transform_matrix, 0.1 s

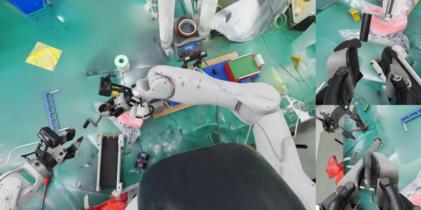R 385 185 254, -15 93 -32, 84 -5 -55, 7. L 332 300 219, 54 -70 -48, -76 -64 7, 26. Camera 193 25 1044, 21 -5 -98, -25 -97 0
right matrix: 0.526 0.836 -0.155 0.385 0.355 -0.051 0.933 0.185 0.773 -0.546 -0.324 0.254; gripper: 0.007
left matrix: 0.356 -0.764 0.538 0.332 -0.325 -0.641 -0.695 0.300 0.876 0.073 -0.477 0.219; gripper: 0.026

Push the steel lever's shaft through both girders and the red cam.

right matrix: 0.541 0.839 -0.058 0.380 0.220 -0.075 0.973 0.182 0.812 -0.539 -0.225 0.250; gripper: 0.000
left matrix: 0.357 -0.764 0.537 0.331 -0.326 -0.641 -0.695 0.301 0.875 0.073 -0.478 0.220; gripper: 0.027
